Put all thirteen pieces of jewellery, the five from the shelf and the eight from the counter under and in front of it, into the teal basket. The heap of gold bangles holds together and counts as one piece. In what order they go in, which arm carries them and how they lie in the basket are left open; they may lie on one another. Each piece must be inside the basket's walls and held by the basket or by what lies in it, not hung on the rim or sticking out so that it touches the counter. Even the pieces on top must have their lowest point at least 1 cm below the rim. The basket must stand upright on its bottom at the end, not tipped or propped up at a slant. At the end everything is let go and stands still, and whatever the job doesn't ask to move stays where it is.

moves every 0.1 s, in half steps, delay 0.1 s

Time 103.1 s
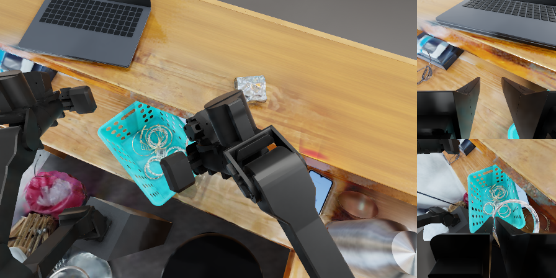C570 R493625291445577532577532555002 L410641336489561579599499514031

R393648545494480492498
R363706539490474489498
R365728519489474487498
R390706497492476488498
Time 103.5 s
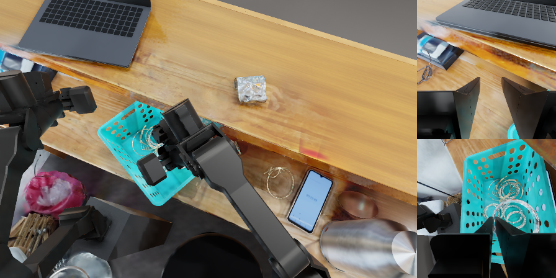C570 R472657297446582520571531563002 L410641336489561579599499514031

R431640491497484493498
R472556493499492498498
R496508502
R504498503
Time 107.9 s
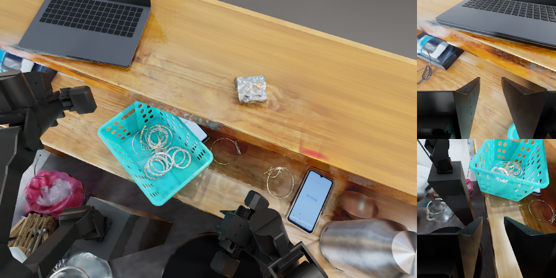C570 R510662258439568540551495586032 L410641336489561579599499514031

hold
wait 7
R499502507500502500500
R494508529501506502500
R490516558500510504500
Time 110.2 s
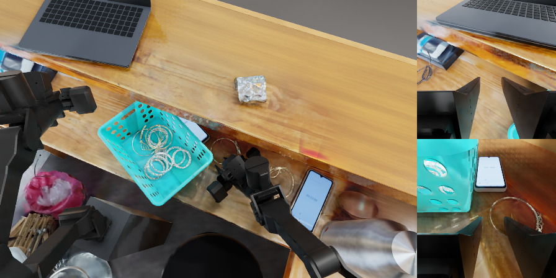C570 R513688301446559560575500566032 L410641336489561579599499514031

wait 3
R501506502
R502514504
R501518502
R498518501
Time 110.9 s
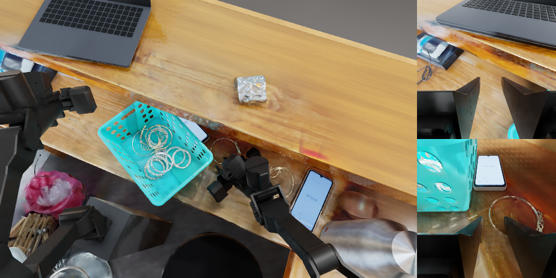C570 R513690301447559561575500566032 L410641336489561579599499514031

R499514503
R497512504
R496512502
R496512502
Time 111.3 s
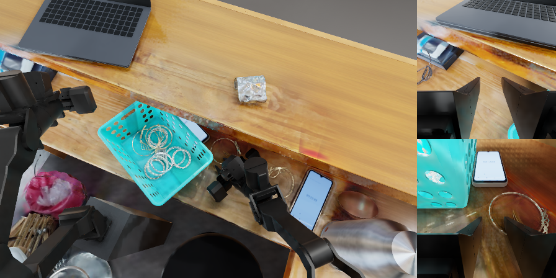C570 R513692302447559561575500566032 L410641336489561579599499514031

R499508503500500500468
R498502501500500500468
R500504500499500498483
R499504498
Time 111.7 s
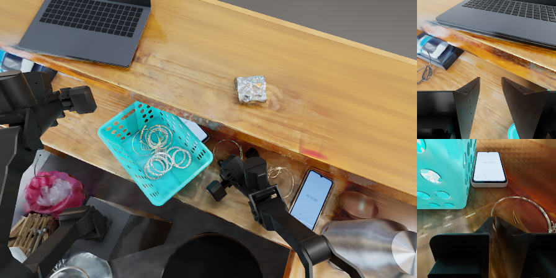C570 R512693302447558561575499566003 L410641336489561579599499514031

R499504498
hold
R502490495
R504478494
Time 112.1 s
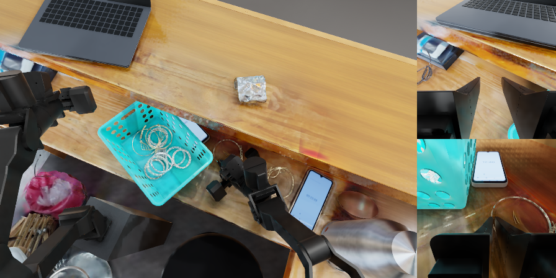C570 R512693302447559561575499566002 L410641336489561579599499514031

R505474493
R503472496
R504484498
R503494501
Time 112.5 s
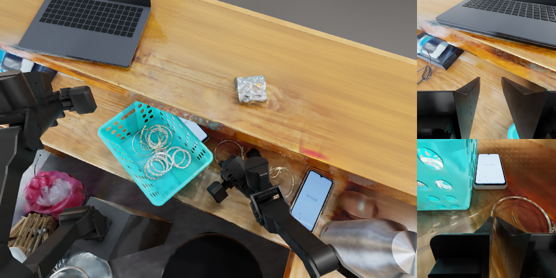C570 R513689301447560560575500566002 L410641336489561579599499514031

R501496502
R499496503
R499496503
R501496502
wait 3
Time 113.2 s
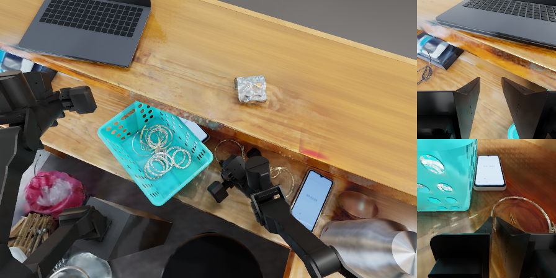C570 R513689301447559561575500566002 L410641336489561579599499514031

hold
R500492496
R505470487504502503498
R508444472510502506498
R513428458511504508498
R516422450511506510498
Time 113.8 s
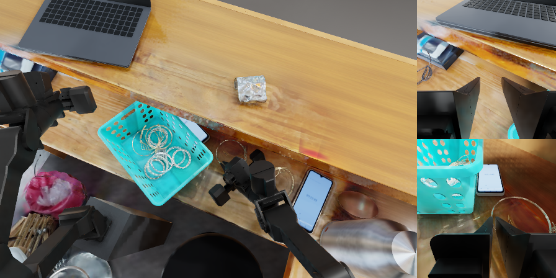C570 R514680297446555564576499566002 L410641336489561579599499514031

R517424447514504511498
R517438447513504509498
R515454457510504506498
R508472472504502505498
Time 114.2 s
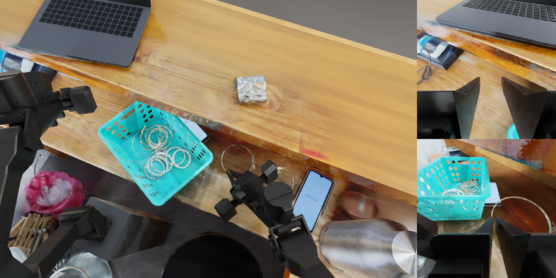C570 R517666288444545570577498563002 L410641336489561579599499514031

R507492488
R504500498
hold
hold
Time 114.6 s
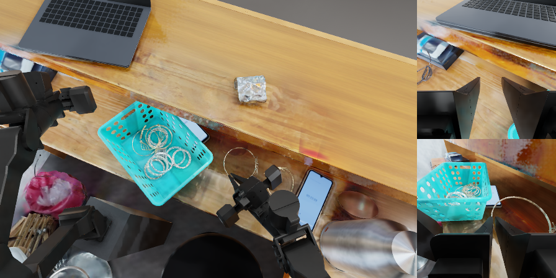C570 R518663285444543571578498563002 L410641336489561579599499514031

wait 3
R490496503501498502498
R464482513500494504498
R425466520498486505498
R390452526499482507498
R368452521495478509498
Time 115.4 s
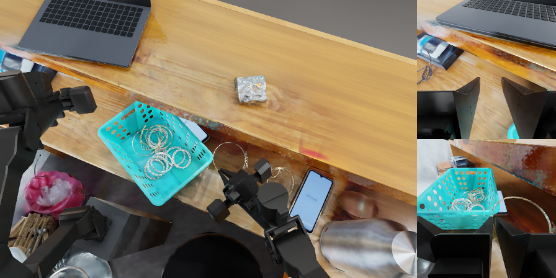C570 R508659289439542567574500567002 L410641336489561579599499514031

R356450514496476511498
R355454503496476511498
R365464492495480509498
R391472486496484506498
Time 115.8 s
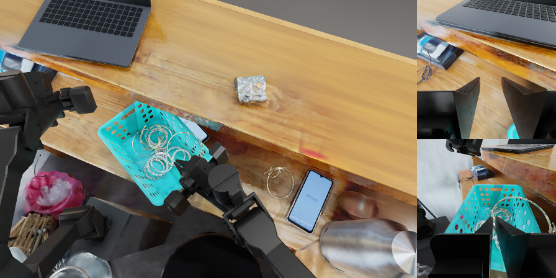C570 R479650291426539555562507578002 L410641336489561579599499514031

R433484490497490504498
R474492497
R496500500
hold
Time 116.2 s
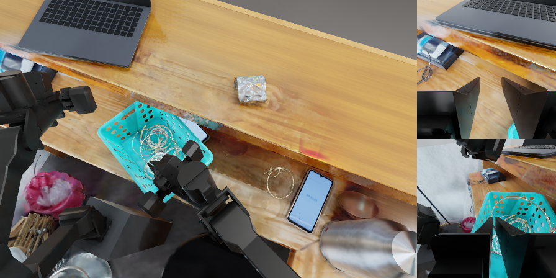C570 R467648289422538550557510582002 L410641336489561579599499514031

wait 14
R493516503490500498498
R476556514469502495498
R460604524446508488498
R458632523433512486498
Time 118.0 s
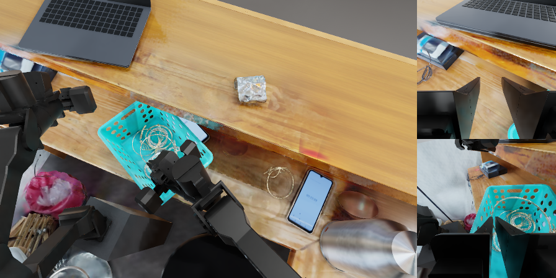C570 R465655291424547545559519579002 L410641336489561579599499514031

R464626513435514485498
R478588504455510489498
R492536502482504495498
R498508501
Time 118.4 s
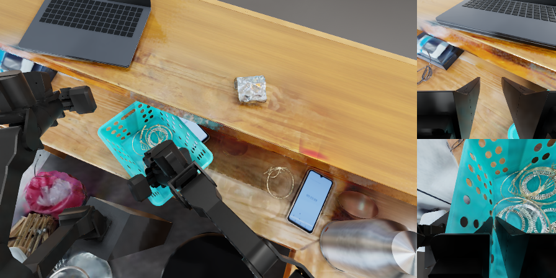C570 R459676293433568530568540562002 L410641336489561579599499514031

hold
hold
hold
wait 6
R500496500500500500529
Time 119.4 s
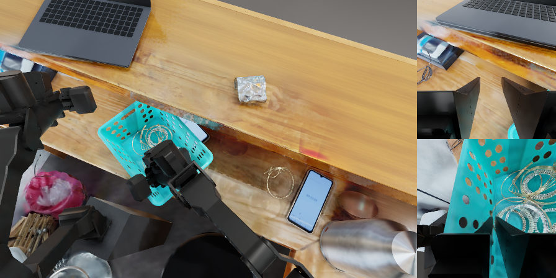C570 R459677293433568530568540562002 L410641336489561579599499514031

R500498500500500500529
R500498500500500500523
hold
hold
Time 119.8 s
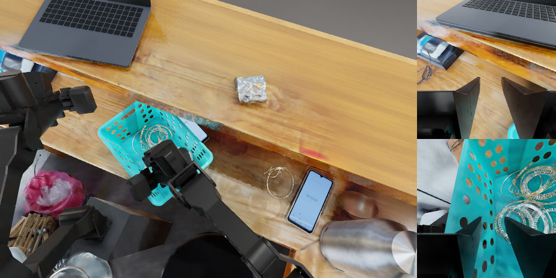C570 R459676293433568530568540562032 L410641336489561579599499514031

hold
hold
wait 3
R510450526512506501500
R548322581541524507500
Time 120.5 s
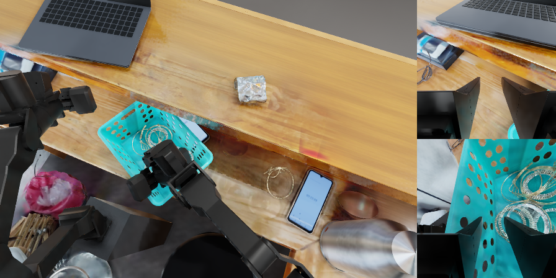C570 R459675293433568530568540562031 L410641336489561579599499514031

R612172617574544511500
R591258578555534509500
R626240541555540509500
R662214509559546507500
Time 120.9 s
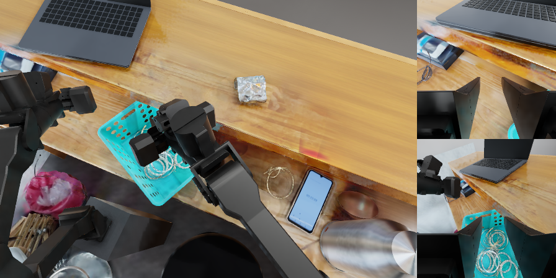C570 R475626311440544567579521557031 L410641336489561579599499514031

R625286502543534506500
R579366484528520507500
R525464492507508501500
R510496502
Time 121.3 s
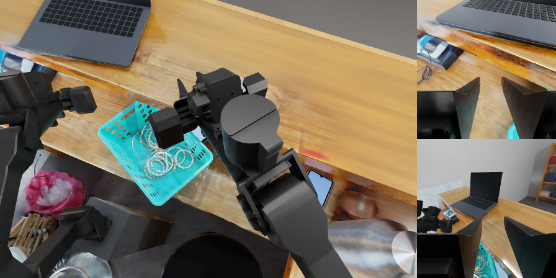C570 R496589312454522586589510545031 L410641336489561579599499514031

R504492498
hold
R498504501
hold
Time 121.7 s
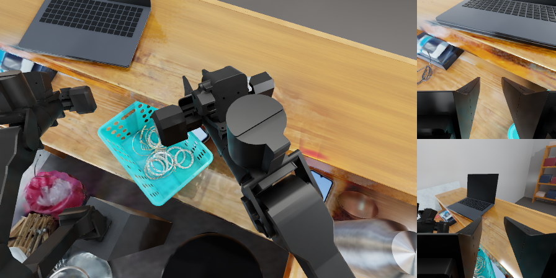C570 R497588312456521587590510543031 L410641336489561579599499514031

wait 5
R533544540488512493500
R610638618462540476500
R690714659440560467500
R637650600458542478500
R590592548474526488500
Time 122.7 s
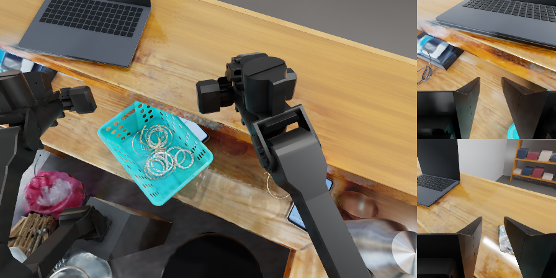C570 R522616333485550585599502516031 L410641336489561579599499514031

R536532516491510495500
R520514508495504498500
R504506503
R497494499
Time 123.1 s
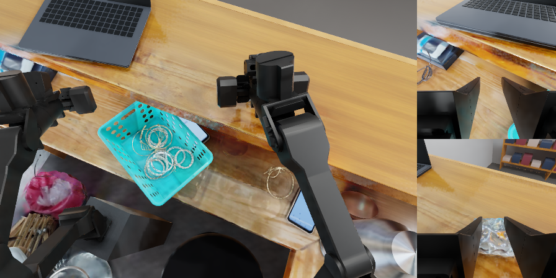C570 R529623336493556582600500508031 L410641336489561579599499514031

hold
hold
hold
hold
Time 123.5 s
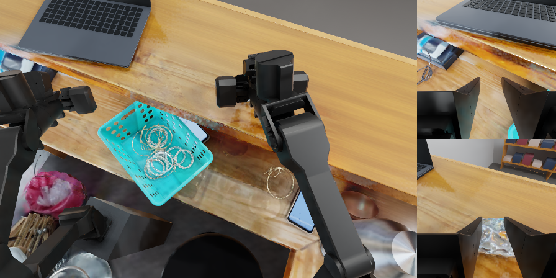C570 R529623336493557582600500509031 L410641336489561579599499514031

R500500500500500500540
R498502501500500500540
R498502501500500500540
R501506502500500500519
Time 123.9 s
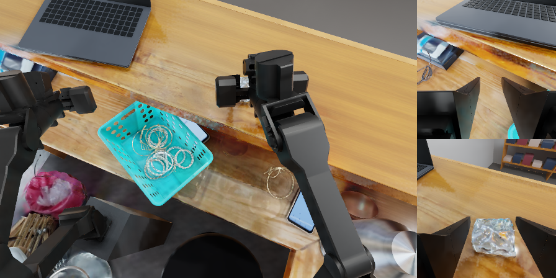C570 R529623336493556582600500509074 L410641336489561579599499514031

R501504502500500500505
R501504502
R499508503
R500518504
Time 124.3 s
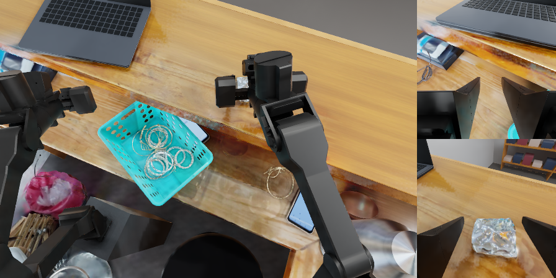C570 R529624337493556582600500509085 L410641336489561579599499514031

R502514504
R501512502
R499514503
R501514502
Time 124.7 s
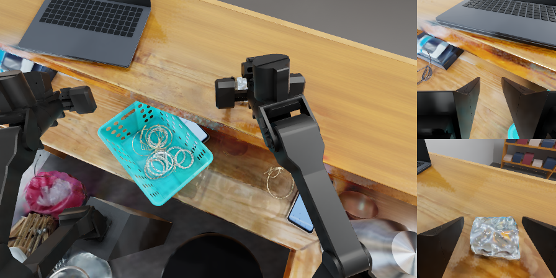C570 R529627337493557582600500509085 L410641336489561579599499514031

R499512503
R501512502
R499512503
R501510502
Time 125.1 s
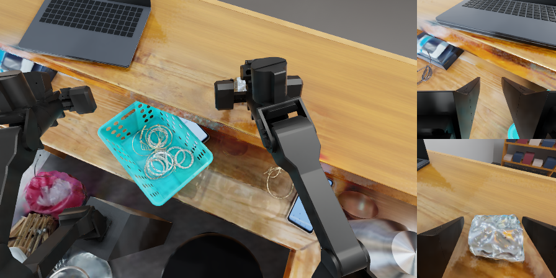C570 R529630338493557582600500509085 L410641336489561579599499514031

R501510502
R501508502
R501506502
R500502500500500500460
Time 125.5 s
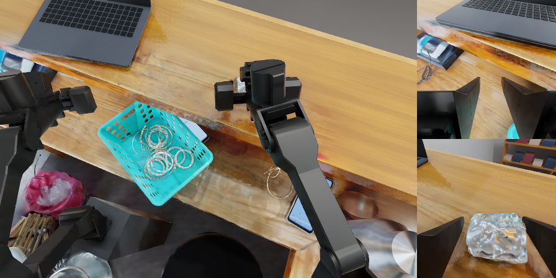C570 R529631338493556582600500509085 L410641336489561579599499514031

R500500500500500500460
R500500500500500500460
R500500500500500500460
R500500500500500500460
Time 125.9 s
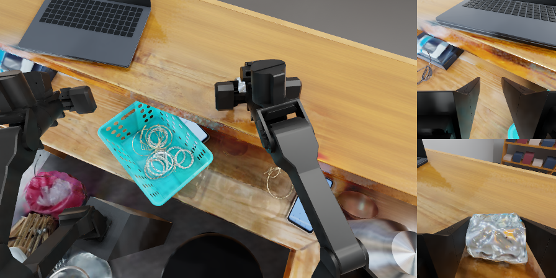C570 R529631339493556582600500508064 L410641336489561579599499514031

R500500500500500500460
R498490496
R501478493
R503470492
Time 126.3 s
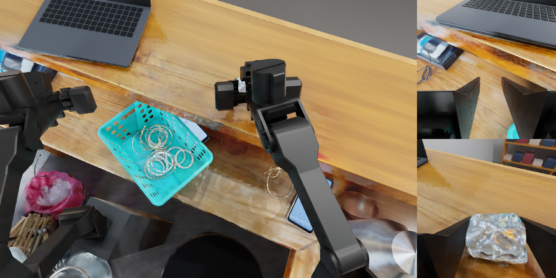C570 R529630338493557582600500509064 L410641336489561579599499514031

R503482496
R501490497
R502496499
hold
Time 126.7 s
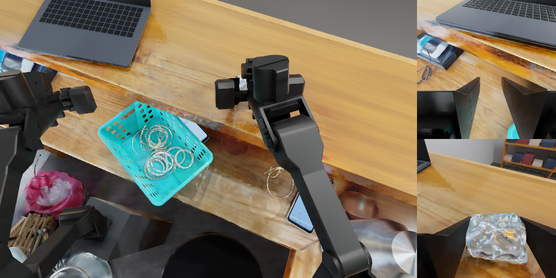C570 R529627337493557582600500509064 L410641336489561579599499514031

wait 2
R467498487502494499490
R390494455501474497490
R304490410502452495490
R264486369503438492490
R291490361504442494490
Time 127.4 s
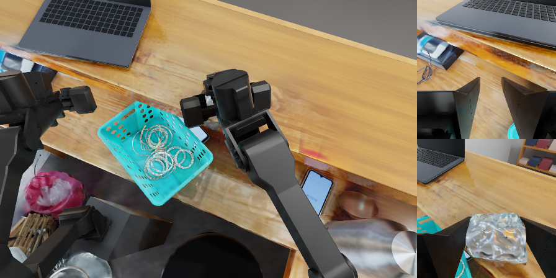C570 R502626325476556579595497530064 L410641336489561579599499514031

R364492397505460496490
R447496454502484499490
R493500495
R504500503
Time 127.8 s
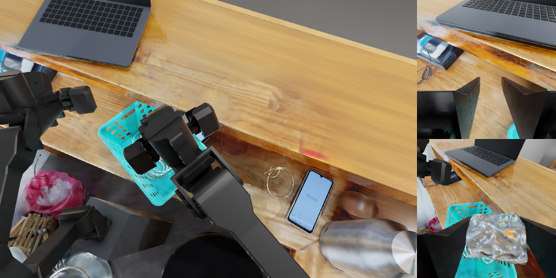C570 R479624308459555573585494552064 L410641336489561579599499514031

hold
hold
hold
hold
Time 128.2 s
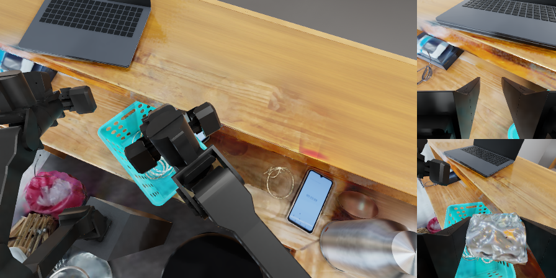C570 R479624308460555573585494552064 L410641336489561579599499514031

hold
R490570503489498487490
R483716502466494465490
R490832478445490446490
R500730478462494463490
R509638473475496476490
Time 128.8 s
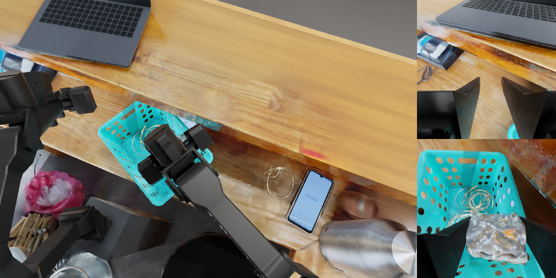C570 R478667305474579555581487557063 L410641336489561579599499514031

R504548489492498493490
R503522496
R502506499
R498496501
